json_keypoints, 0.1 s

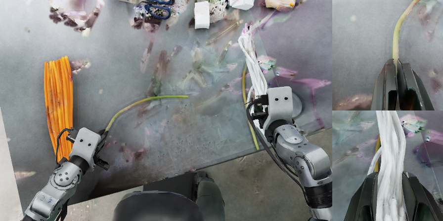R 306 -223 70, 67 13 -73, 13 -99 -5, 24. L 219 166 29, 71 -36 -60, -45 -90 1, 2. Camera 148 3 853, 16 1 -99, 4 -100 0
{"right": {"points": [225.2, -238.0, 157.0, 303.2, -201.0, 70.9, 309.1, -244.7, 68.7]}, "left": {"points": [133.4, 209.2, 100.7, 213.8, 155.8, 28.6, 223.7, 175.7, 28.4]}}

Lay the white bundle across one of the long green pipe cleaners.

{"right": {"points": [216.0, -199.9, 157.9, 292.9, -168.9, 70.5, 296.4, -188.6, 68.9]}, "left": {"points": [125.6, 210.4, 89.7, 210.1, 162.1, 18.7, 218.1, 180.5, 18.6]}}
